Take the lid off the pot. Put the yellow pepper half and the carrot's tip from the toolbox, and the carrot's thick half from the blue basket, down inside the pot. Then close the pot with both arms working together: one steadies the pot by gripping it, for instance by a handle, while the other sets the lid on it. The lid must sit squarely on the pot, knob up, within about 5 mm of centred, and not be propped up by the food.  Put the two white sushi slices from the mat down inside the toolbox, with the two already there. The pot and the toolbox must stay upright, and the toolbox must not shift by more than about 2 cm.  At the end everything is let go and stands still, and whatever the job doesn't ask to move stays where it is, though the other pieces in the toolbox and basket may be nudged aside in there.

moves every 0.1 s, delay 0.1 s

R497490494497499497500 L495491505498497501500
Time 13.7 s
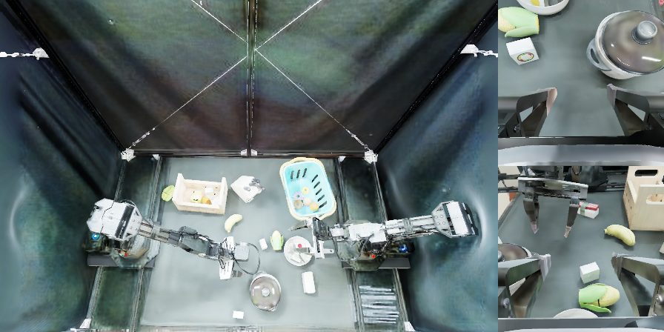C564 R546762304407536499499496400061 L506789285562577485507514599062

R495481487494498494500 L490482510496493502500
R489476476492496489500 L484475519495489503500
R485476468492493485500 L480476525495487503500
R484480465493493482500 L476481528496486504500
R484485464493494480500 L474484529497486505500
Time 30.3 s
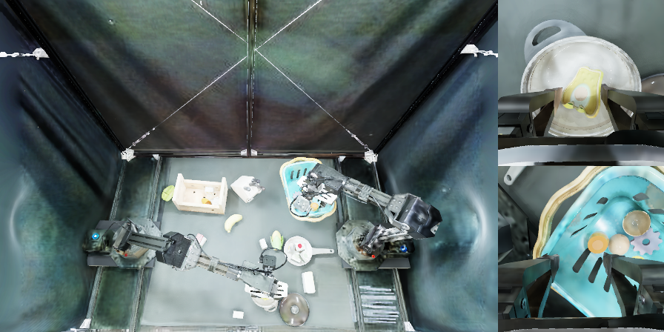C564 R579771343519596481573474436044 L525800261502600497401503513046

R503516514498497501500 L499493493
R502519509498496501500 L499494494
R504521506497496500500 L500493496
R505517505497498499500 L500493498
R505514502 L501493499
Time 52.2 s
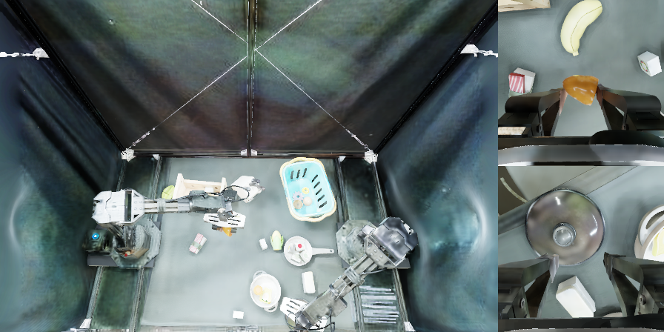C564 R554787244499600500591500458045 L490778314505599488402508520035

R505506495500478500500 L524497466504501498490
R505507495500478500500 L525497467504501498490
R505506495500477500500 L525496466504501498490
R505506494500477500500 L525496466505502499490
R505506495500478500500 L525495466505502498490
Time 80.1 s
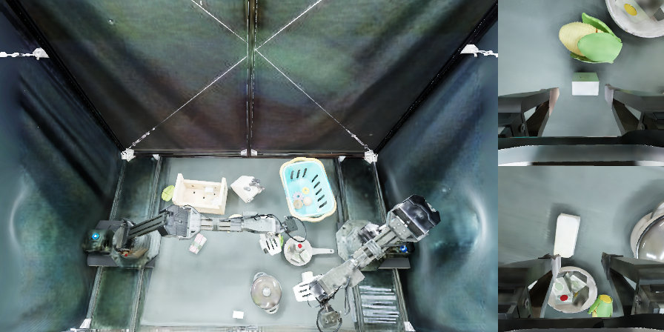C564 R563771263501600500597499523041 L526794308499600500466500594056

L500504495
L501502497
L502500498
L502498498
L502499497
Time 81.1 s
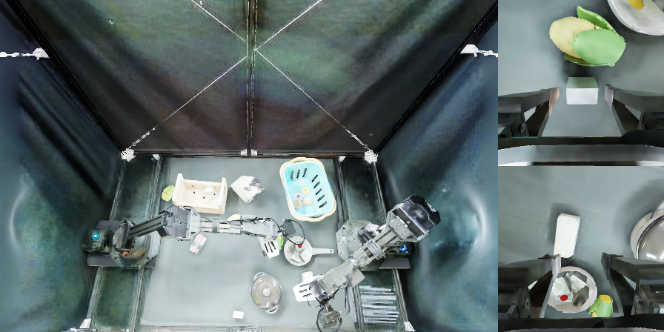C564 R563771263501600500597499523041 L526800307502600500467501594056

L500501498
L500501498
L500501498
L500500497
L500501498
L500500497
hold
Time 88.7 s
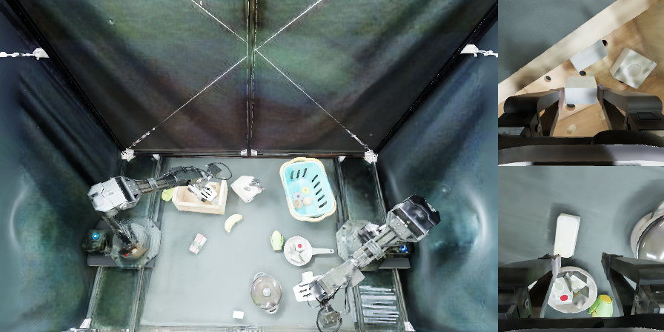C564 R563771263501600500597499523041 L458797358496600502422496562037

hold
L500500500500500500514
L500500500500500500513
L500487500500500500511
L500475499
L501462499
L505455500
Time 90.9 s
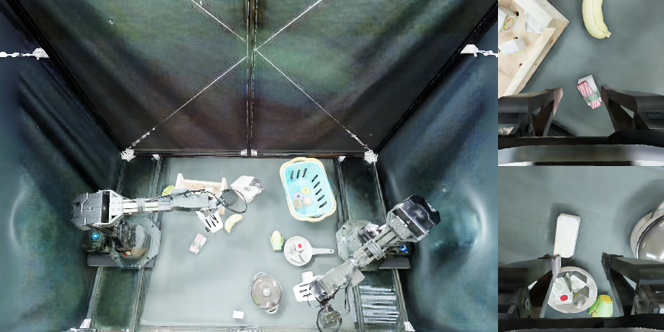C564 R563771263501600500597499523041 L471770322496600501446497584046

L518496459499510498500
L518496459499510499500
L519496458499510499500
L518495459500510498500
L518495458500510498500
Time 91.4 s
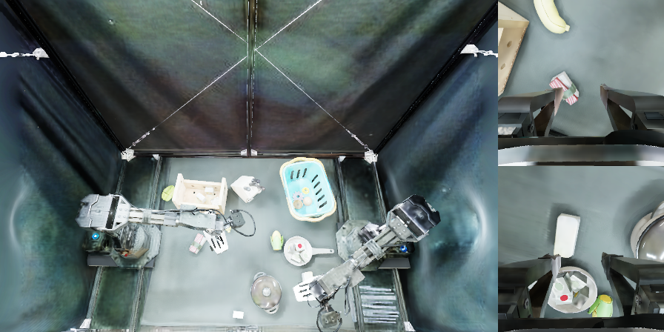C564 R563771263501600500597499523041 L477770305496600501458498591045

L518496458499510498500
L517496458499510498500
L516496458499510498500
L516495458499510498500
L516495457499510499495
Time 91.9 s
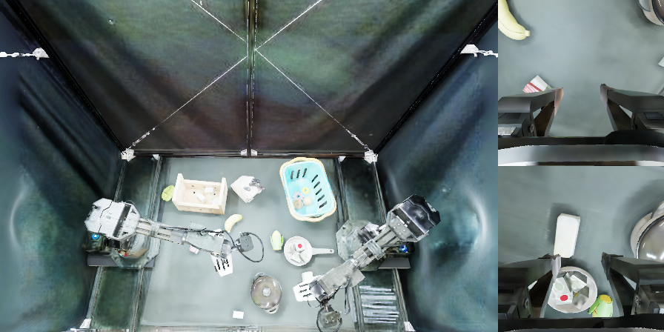C564 R563771263501600500597499523041 L484770288497600501471499596045

L516495457499510499495
L516495457499510498500
L515495456499510498500
L515495456499510498500
L515495457499510498500
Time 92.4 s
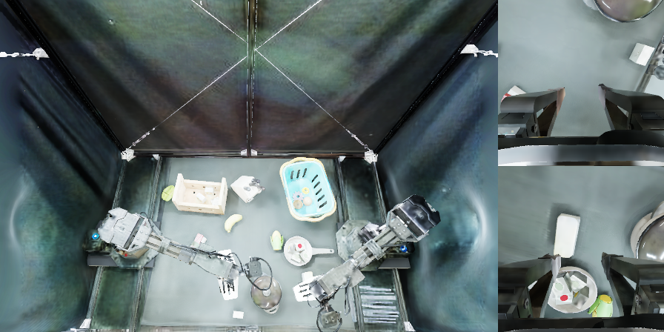C564 R563771263501600500597499523041 L490771271498600501485499599041

L515495456498510498500
L515496457498510498500
L514497457499510498500
L513498458499511497500
L508497470499508497500
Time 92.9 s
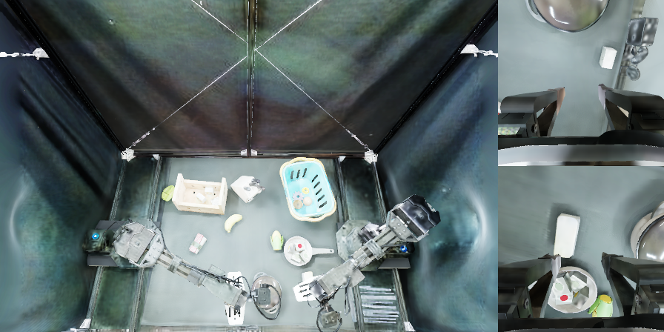C564 R563771263501600500597499523041 L496772254498600501497499600041

L507499475499507498500
L508501477499507498500
L508502477499507498500
L505499480498506497500
L503500486498505498500
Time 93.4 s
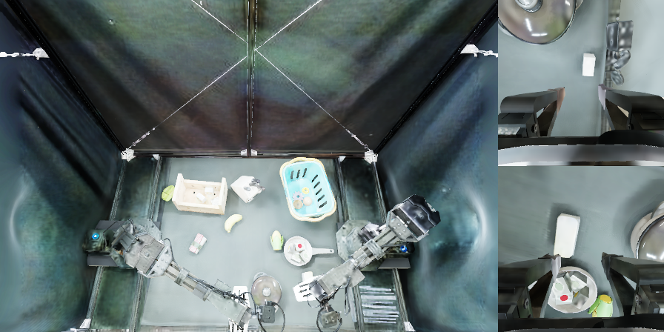C564 R563771263501600500597499523041 L499776245498600501505499600041

L503501491498503497500
L503501493499503498500
L501501494499503498500
L499503494499503499500
L500502495499503498500
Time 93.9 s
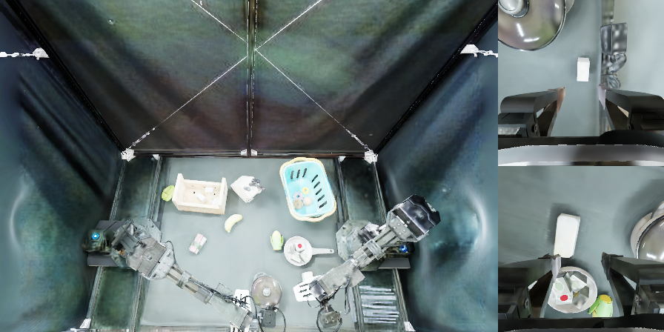C564 R563771263501600500597499523041 L500779243499600500507500600041

L498503494499503499500
L499501495
L498498495
L498496495
L498495495
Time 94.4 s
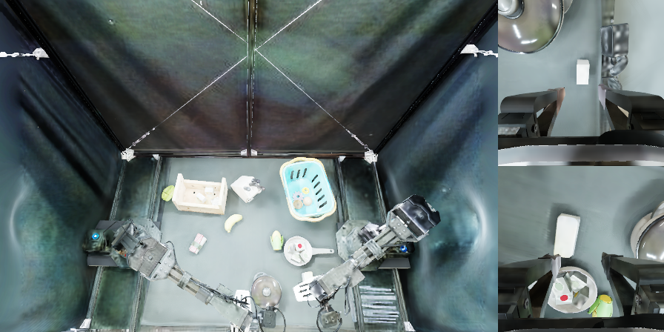C564 R563771263501600500597499523041 L500782243499600500508500600041

L498495495499503498500
L499494496
L500493498
L500493499
L501493500
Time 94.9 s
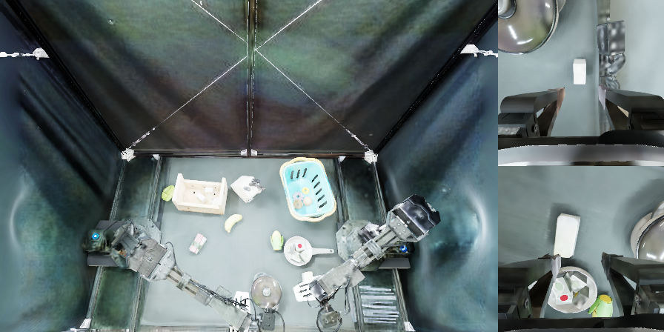C564 R563771263501600500597499523041 L500782241500600500510500599041

L500495500
L500497499
hold
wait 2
L500512500
L500524500
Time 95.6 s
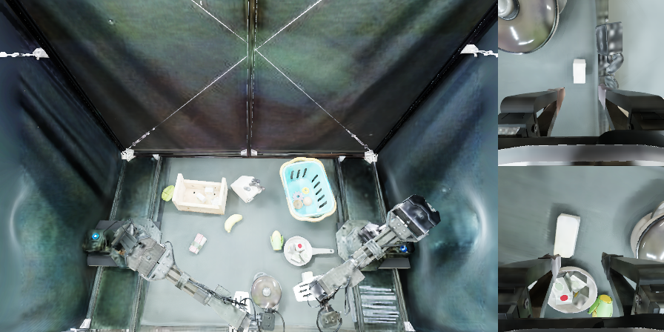C564 R563771263501600500597499523041 L500781241501600499510501599041

L500532500
L500533500
L500533500
L499530500
L499527501
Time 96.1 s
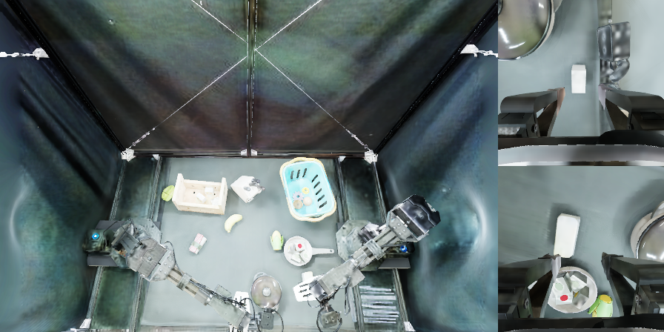C564 R563771263501600500597499523041 L500790241503600498510502599041

L499524500
L499521501
L498520501502500503500
L498519501
L498519501
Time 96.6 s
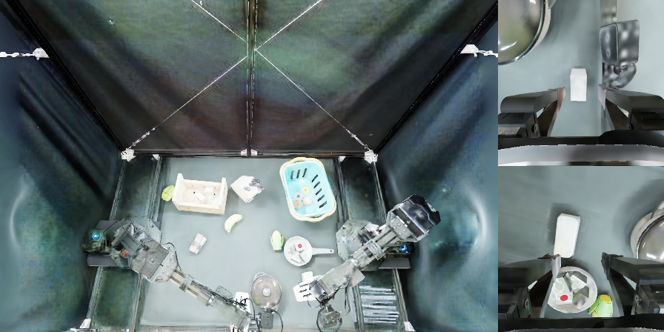C564 R563771263501600500597499523041 L500795241502600498510501599041

L499518500
L498517501
L498515501
L498512501
L498511501
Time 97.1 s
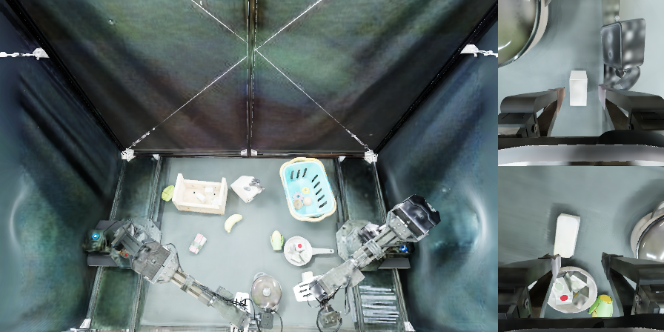C564 R563771263501600500597499523041 L500798241502600498510501599041

L498511501
L498510501
L499508500
L500505500
hold
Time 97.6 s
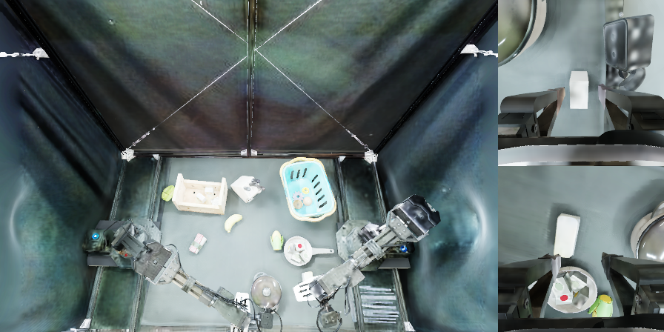C564 R563771263501600500597499523041 L500800241500600500510500599041

hold
hold
hold
L500499500500499499460
L500499500500499499460
L500500500500500500474
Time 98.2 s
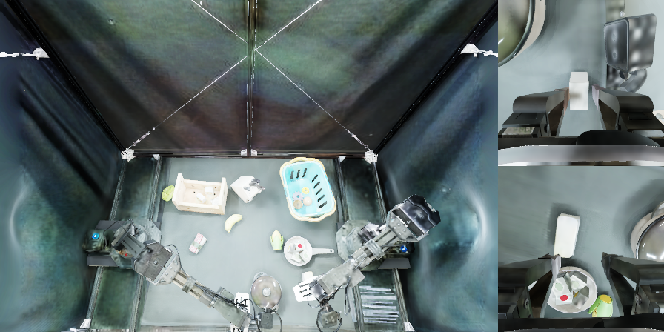C564 R563771263501600500597499523041 L500801241500600500510500599023

L499499501500500500480
L499500501500500500480
L499500501500500500480
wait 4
L499487502
L499475503
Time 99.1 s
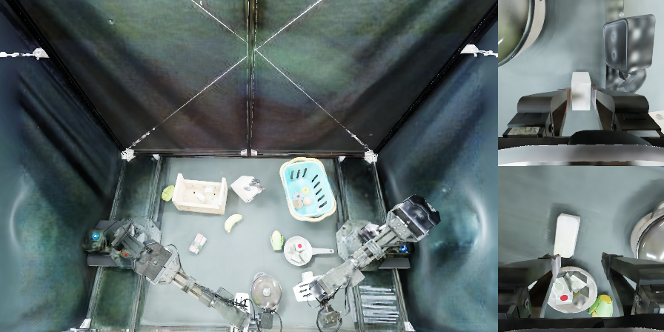C564 R563771263501600500597499523041 L500801241500600500510500599021

L498466510
L498460516
L496463524
L494470533
L493476537
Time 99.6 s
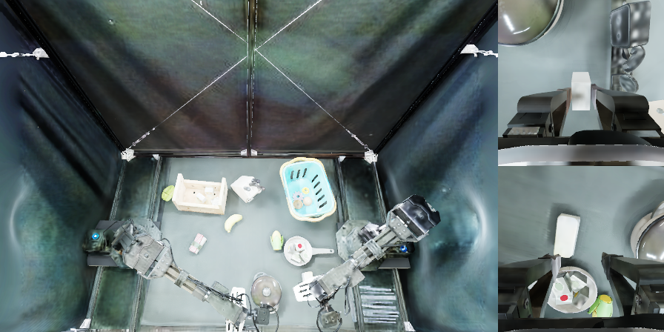C564 R563771263501600500597499523041 L496789247499600500511500599021

L492480538
L491483537
L491485538
L490487538
L490489539
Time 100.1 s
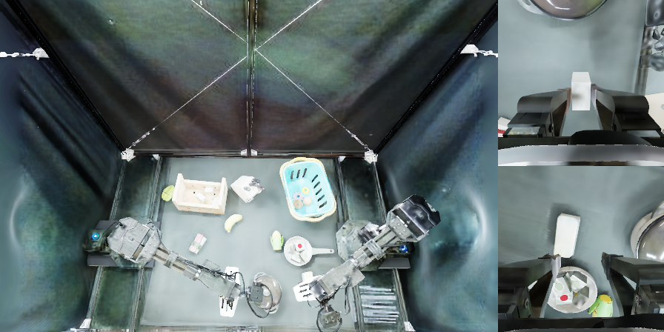C564 R563771263501600500597499523041 L491782263500600500511500599021

L490491539
L490492539
L489493539
L489494539
L489494539
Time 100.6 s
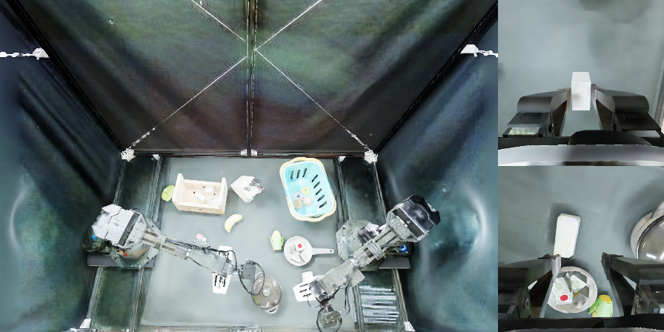C564 R563771263501600500597499523041 L485779279500600500511500599021

L488495539
L488495539
L487496539501499500490
L486497538
L486498538
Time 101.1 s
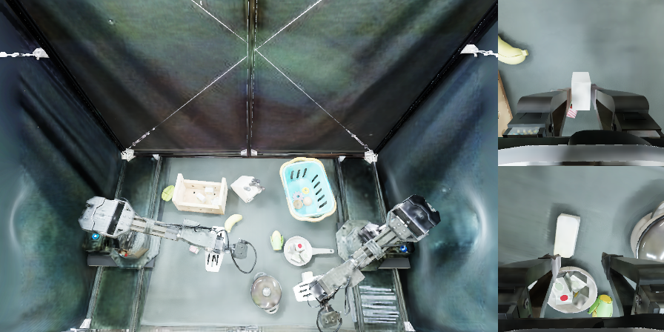C564 R563771263501600500597499523041 L478776296501600500511500599021

L486498539
L486498539
L486499539
L484499538
L484500538
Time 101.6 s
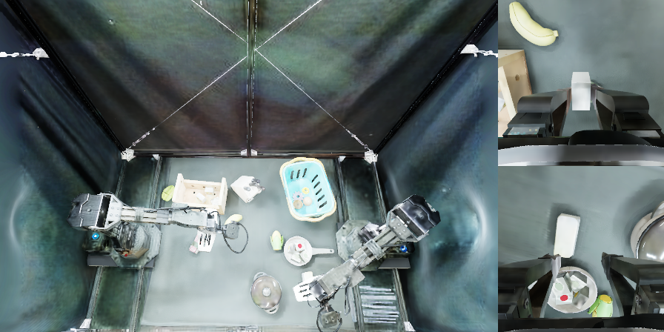C564 R563771263501600500597499523041 L471774312501600500511500599021

L484500538
L484501538
L483501538
L483502537
L482502537
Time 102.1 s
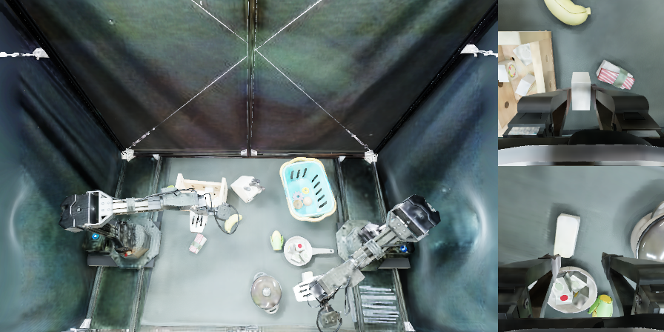C564 R563771263501600500597499523041 L463773328501600501511499599020

L483503537
L482505537500500501490
L483507537
L483508537
L483513536
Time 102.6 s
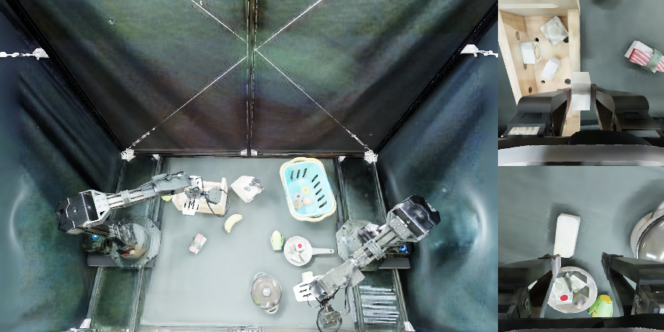C564 R563771263501600500597499523041 L455774344501600501512499599020

L483516535
L485525531
L486531528
L491536519
L494538512
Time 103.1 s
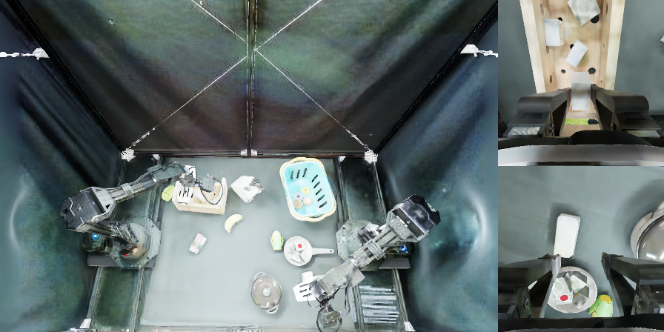C564 R563771263501600500597499523041 L448781357502600502511498599020

L498535506
L499532503
L499527502
L499524501
L498517501
